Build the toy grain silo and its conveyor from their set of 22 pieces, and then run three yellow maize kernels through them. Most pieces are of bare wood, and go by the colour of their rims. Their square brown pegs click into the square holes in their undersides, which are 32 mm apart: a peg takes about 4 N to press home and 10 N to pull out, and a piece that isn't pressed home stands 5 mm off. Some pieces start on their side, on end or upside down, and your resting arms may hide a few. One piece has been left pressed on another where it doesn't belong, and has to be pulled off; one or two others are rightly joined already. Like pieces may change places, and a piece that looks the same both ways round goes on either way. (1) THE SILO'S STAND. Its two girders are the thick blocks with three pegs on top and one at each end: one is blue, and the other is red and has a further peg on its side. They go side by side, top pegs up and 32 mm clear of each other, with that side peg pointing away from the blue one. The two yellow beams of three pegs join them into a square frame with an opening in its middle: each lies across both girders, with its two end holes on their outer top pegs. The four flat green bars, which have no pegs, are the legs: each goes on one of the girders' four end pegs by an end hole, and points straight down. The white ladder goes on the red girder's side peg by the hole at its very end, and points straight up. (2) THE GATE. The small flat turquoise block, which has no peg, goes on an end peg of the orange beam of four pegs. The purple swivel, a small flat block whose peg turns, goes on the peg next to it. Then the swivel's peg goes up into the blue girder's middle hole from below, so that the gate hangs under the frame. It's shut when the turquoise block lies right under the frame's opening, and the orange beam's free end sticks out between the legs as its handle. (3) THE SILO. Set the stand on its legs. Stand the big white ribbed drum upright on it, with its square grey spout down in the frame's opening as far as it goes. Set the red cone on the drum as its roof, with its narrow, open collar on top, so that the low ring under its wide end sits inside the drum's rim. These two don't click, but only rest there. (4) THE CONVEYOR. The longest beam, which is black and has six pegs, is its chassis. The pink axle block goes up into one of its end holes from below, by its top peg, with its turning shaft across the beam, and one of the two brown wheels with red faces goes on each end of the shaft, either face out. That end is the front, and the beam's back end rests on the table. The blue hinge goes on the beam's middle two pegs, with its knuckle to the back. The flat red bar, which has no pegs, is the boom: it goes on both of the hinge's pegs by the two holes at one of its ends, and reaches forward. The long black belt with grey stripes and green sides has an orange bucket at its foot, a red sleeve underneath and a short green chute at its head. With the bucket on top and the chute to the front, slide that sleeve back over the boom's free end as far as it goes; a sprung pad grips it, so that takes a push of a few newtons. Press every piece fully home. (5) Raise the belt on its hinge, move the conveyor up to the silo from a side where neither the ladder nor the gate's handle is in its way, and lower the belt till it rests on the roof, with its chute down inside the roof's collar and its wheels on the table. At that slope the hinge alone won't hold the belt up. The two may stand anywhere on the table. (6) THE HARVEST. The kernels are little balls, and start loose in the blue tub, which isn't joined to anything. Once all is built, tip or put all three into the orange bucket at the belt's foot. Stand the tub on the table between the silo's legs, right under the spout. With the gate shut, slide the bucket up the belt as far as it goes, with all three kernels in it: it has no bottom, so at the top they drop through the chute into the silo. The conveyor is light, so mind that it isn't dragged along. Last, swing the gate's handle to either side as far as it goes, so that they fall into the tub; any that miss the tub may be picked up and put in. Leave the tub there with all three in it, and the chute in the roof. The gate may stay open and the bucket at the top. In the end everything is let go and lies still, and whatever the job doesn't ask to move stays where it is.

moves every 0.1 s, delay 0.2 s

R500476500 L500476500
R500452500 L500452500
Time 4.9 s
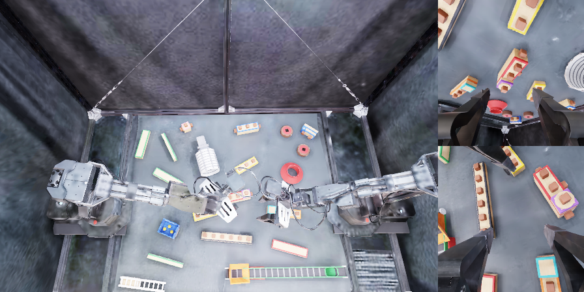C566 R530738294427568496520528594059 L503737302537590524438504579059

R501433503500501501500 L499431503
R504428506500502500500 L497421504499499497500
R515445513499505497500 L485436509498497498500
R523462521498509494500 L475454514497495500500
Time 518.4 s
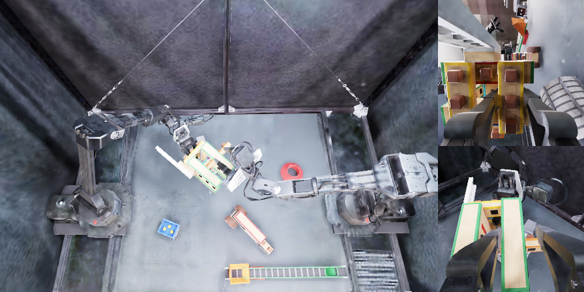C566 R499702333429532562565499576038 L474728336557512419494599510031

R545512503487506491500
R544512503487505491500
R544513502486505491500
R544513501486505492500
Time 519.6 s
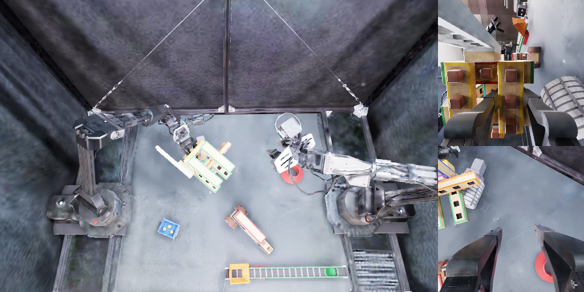C566 R543703338454572552579507561038 L474726336557511419493599509031

R527513498490503494500 L500464499501501498490
R531513498489503493500 L499461499
R537513500487504492500 L498454498502501499490
R527513499490503493500 L499464498
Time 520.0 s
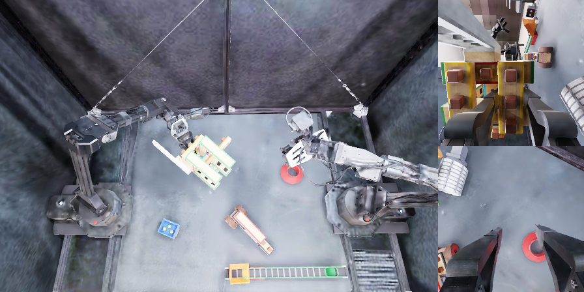C566 R554704340461580545582508556038 L474715336556511418494599509031

R528513499489504493500 L495470495506503497490
R531512498488503492500 L491472493509506495490
R537511501486505492500 L488470491512507494490
R538510502486506492500 L487474490513508494490
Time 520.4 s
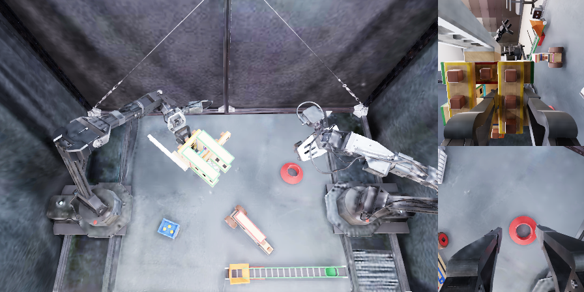C566 R565705341470587538585507552038 L473704335555513417496599513031

R537508501486505492500 L487479489513508494490
R536508500486505493500 L487483490513508494490
R536508501486505493500 L489485489513509494490
R537507502486505493500 L491486489513509493490
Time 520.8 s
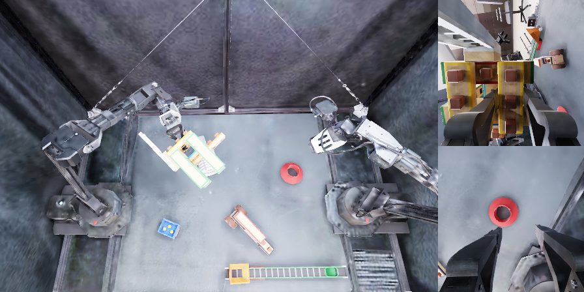C566 R580707343481594527589505545038 L468696333548522415504596527031

R535507502486505493500 L492488490513509493490
R535507502485505493500 L494489490513509494490
R532507502486504494500 L496491492512508494490
R528507502487504494500 L498492492510508495490
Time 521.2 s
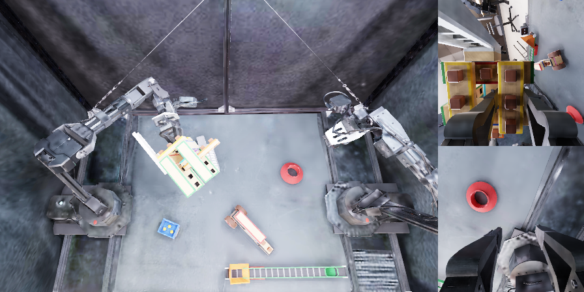C566 R595707344492598515592502538038 L465692330541531414514591540031

R521506502489503496500 L499494494508506496490
R510506501493501498500 L500496496505504497490
R503506500495500499500 L502495494509507495490
R497506500497499500500 L502494493513511492490
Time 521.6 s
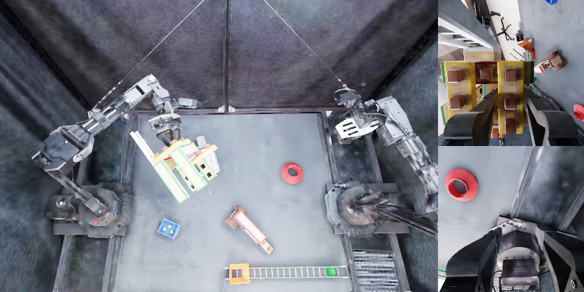C566 R605707345499600504594500533038 L464690328535538415523585547031

R496506500497499500500 L504493491516513490490
R496505500 L505493490516514490490
R496506500 L506495492515514491490
R496504500 L507496493514513491490
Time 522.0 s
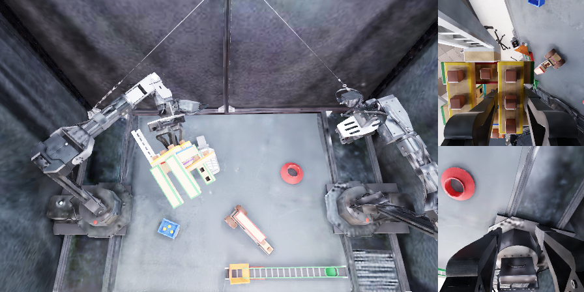C566 R606707345499600503595500532038 L464689326528547417537575555031

R497503500 L505497494511510493490
R498502499 L506498496510509494490
L507499496510510493490
L508499496509510494490
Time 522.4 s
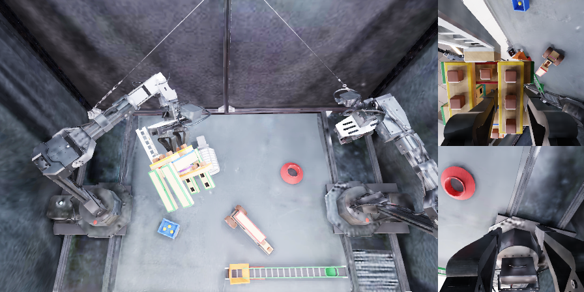C566 R606708346500600501595500533038 L466688324521558421552562559031

L506500497506506497490
L505501499503502499490
L504502501
L503502501
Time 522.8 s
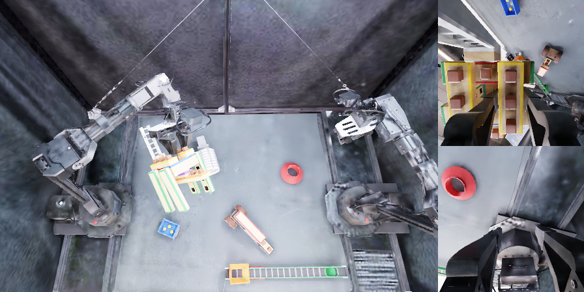C566 R605708346499600501594500533038 L467687323516564425562553558031

L503502501
L503502501
L503502500
L502502500
L502501499
hold
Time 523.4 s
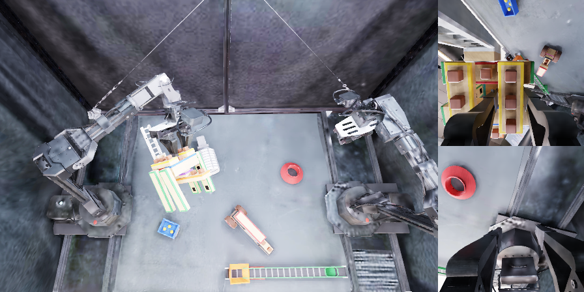C566 R605709345499600501594500533038 L468687323517564425562552559031

hold
hold
R499497501 L503500499505505497490
R499494501501499500500 L507501497509511494490
R498494501 L510501495512516491490
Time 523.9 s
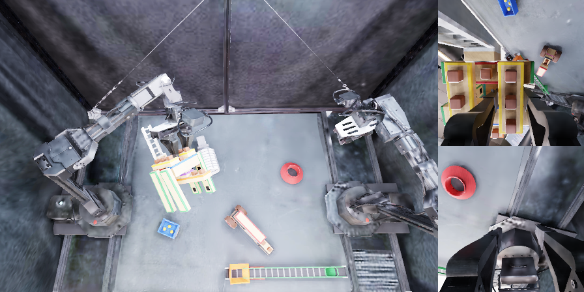C566 R605709345499600501594500533038 L468687323516565426563552559031

R498494502 L511501494513517490490
R498495502 L510501496513517490490
R498496502 L510501496513517490490
R499496502 L510501496513517491490
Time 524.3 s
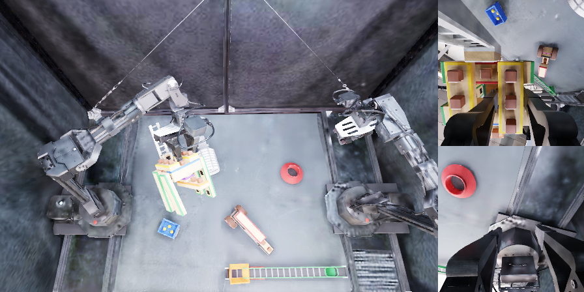C566 R605708345500600500594500534038 L472687322510573433577537552031

R499496502 L511500496513518491490
R499497501 L510501496512518491490
R500498501 L510501496512518491490
L510500497512518491490
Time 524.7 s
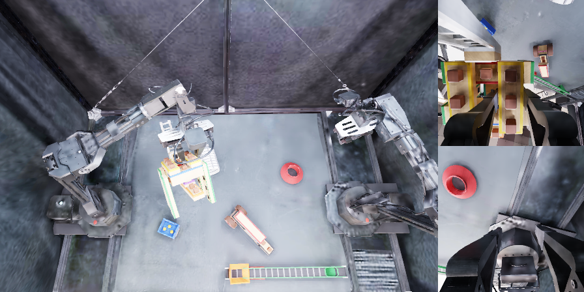C566 R605708345499600501594500534038 L476687320505582443590520538031

L510500497512518491490
L510501497512518492490
L510501497512518492490
L511501497512518492490
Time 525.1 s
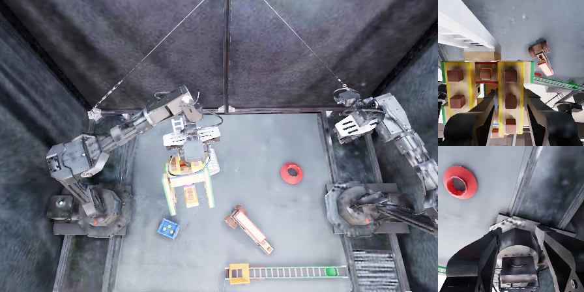C566 R605707346499600501594500534038 L480688319503589455598506518031

L511501498512518492490
L512502497513519493490
L513503498513519493490
L515505498512518493490
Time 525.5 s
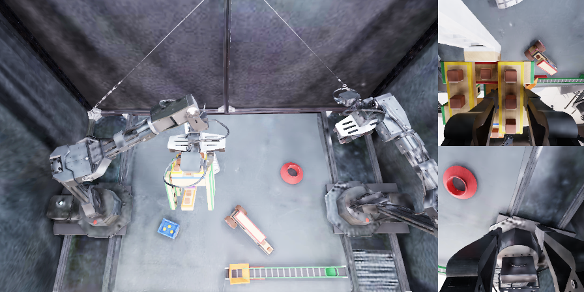C566 R605707345499600501594500534038 L483688317502594465600497498031

L516506499512518493490
L517507500513518493490
L518508500513519493490
L520510501513519493490
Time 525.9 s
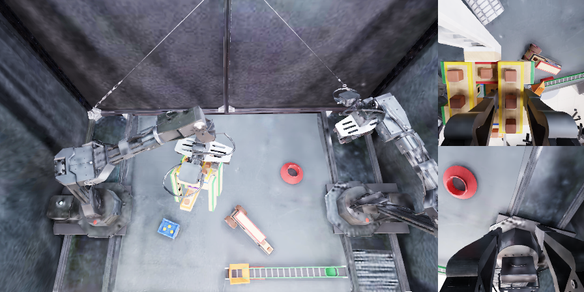C566 R605707345499600501594500534038 L490690316504598480595490470031

L521512502513518493490
L525517502513518494490
L528521503513519494490
L529527505512518496490
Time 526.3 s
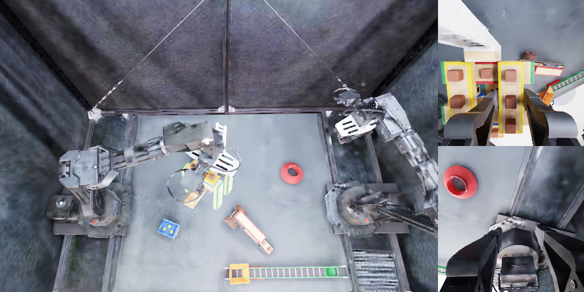C566 R605707345499600501594500534038 L497693315508599492584489447031

L530528505512516496490
L524524505510512497490
L524523505510512497490
L525525506511513496490
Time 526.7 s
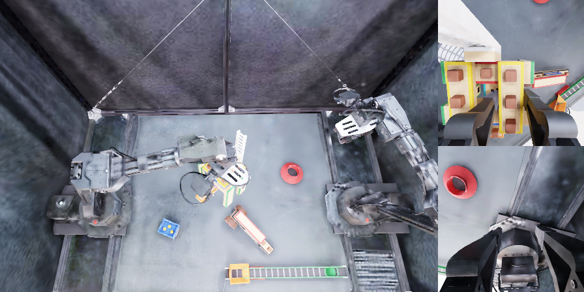C566 R605707345499600501594500534038 L508702314513599502570492429031

L523522506510512497490
L524521510508510497490
L526521516508509498490
L529519520508508497490
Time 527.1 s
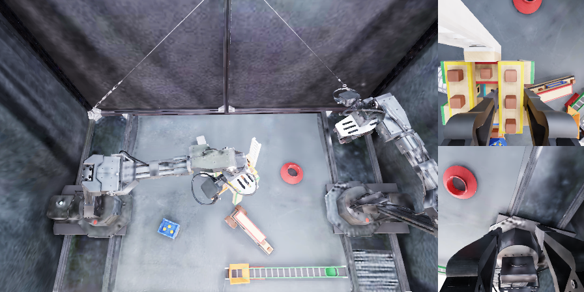C566 R605707345499600501594500534038 L517711315518598509558497419031

L529515524506505497490
L525510527504502497490
L520507529503499498490
L516503528502499498490
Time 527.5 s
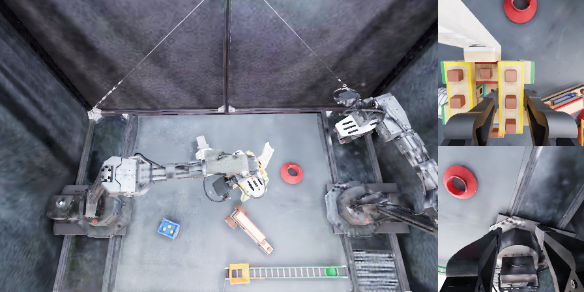C566 R605707345499600501594500534038 L527720318520597512550501413031

L511499521
L505500514
L502501510503499498490
L501502509503500498490
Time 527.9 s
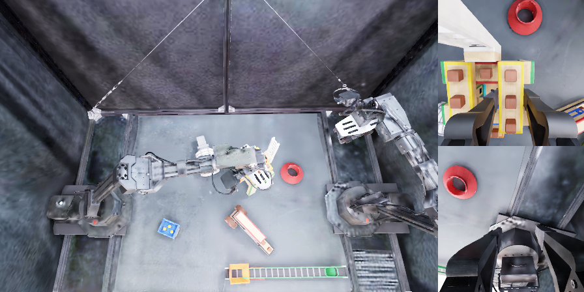C566 R605707345499600501594500534038 L532724324520597512550500414031

L499504510
L499504508
L498505509
L498505509
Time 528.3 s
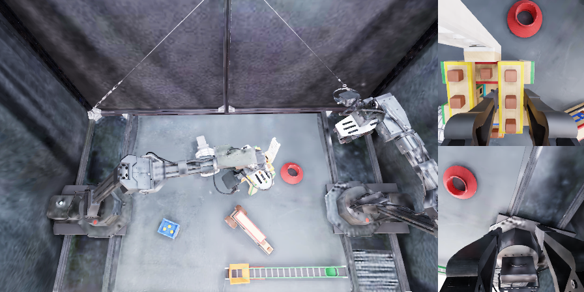C566 R605707345499600501594500534038 L533726324522597512550500413031

L498504509
L498501509
L497497509
L497498509
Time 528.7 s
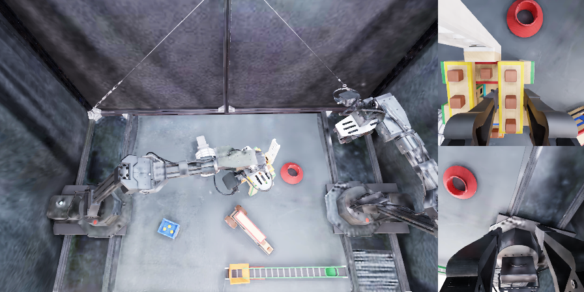C566 R605707345499600501594500534038 L534729324522597512550500413031

L497496509
L497496509
L497496508
L498495506
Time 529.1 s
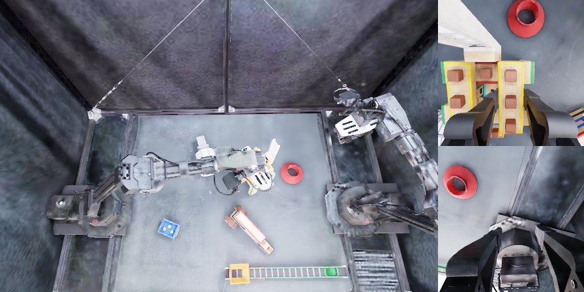C566 R605707345499600501594500534038 L533729325521597513550501413031

L499495502
L500492501
L501493500
L501492499
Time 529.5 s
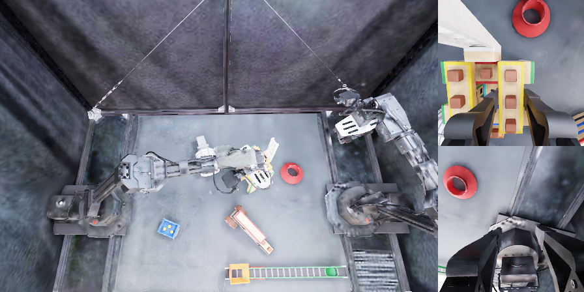C566 R605707345499600501594500534038 L533730327520597514551502414031

L500495500
L500496500
hold
hold
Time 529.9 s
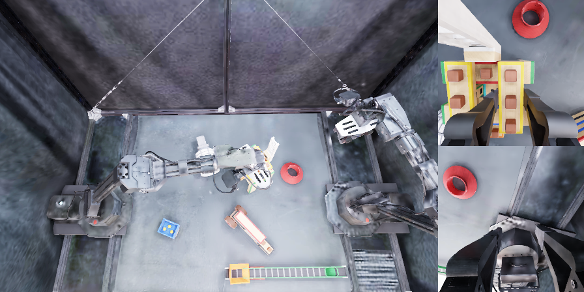C566 R605707345499600501594500534038 L533729327521597515550502414031

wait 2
L500502500
L500504499
L500507500
L500507500
L500507499
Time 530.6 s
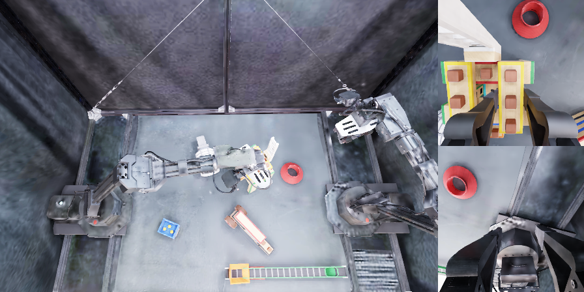C566 R605707345499600502594500534038 L533729327521597515550502414031

L500508500
L500506499
L500505499
L499506500
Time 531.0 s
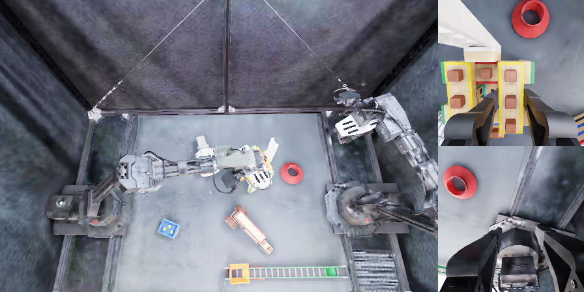C566 R605707345499600502594500534038 L533730327522596515550502413031

L500505499
L500506500
L500506499
L500505499
L500504499
L500505499
L500505500
L500504499
L500504499
L500504499
L500504500
L500504500
L500504500
L500504500
L500500500
L500500500
L500499501
L500498501
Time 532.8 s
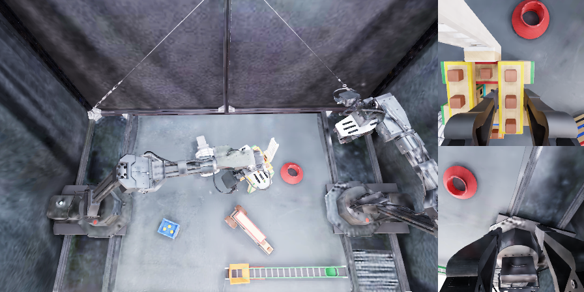C566 R605707345499600502594500534038 L533731327522596515550502413031

L500498501
L500498501
R500500500500500501489 L500498500500500499526
R500500500500500501489 L500498500501500500526
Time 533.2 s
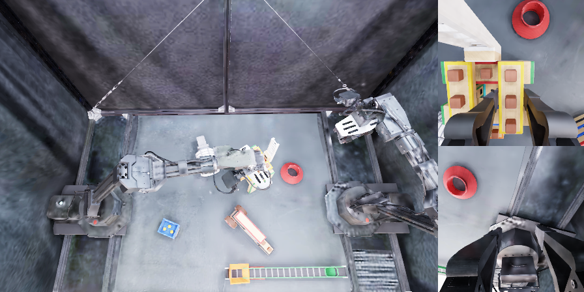C566 R605707345499600502594500534038 L533731327522596515550502414031

R500500500500500500493 L499498501501500500521
L500497500
L500498500
L501497500
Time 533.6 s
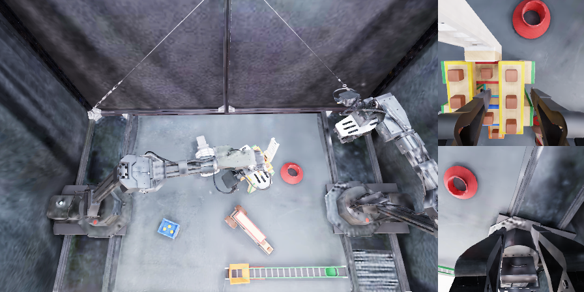C566 R605707346499600501594501534028 L533731327522596515550502414055

L500498499
L502494500500500498500
L503491501
R500485485507498498500 L498474499
R499469469514496495500 L494459496
R489466465517494494500 L488458502499495497500
R481472470517493494500 L484461510498489496500
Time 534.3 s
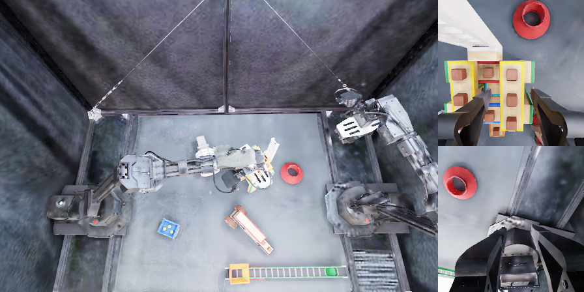C566 R605704343500600507594497534028 L532728327521597515551503414055

R481480480514494495500 L485470512498488496500
R475485486513494495500 L482483517497487499500
R470487490514496495500 L481490519497485500500
R464489491514495495500 L480493520497485501500
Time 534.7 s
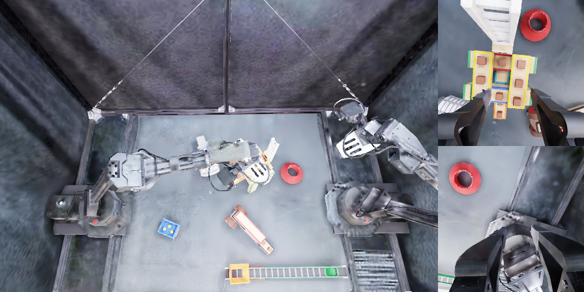C566 R599695332505597525591485539028 L528718329522596516560499420055

R461493492513495495500 L480492520497485500500
R460496495513496495500 L481490519497485499500
R458498495513496495500 L481488519497485499500
R458498495514496495500 L481488518497485499500
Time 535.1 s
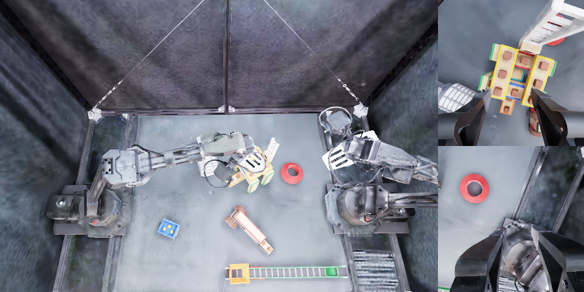C566 R587692328507591540588475540028 L522717335518597516573497432055

R458498495514496495500 L480489518497484499500
R458497495514496495500 L480489517498485499500
R472497497509498497500 L487492511498490499500
R473498497509498498500 L486492511498490499500
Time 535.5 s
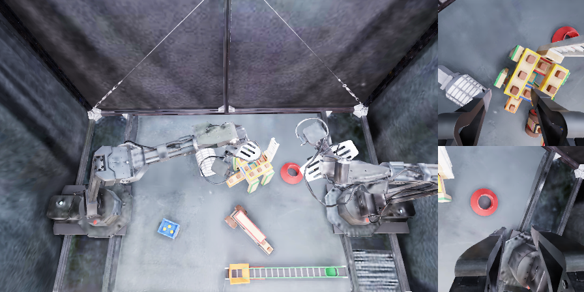C566 R573692325510584553584464540028 L516714341516597516585495447055

R468496497511499498500 L483491512498488499500
R460497494514497497500 L480491515497485499500
R458497493514496497500 L479490516497485499500
R458497494514496497500 L478491515497484499500
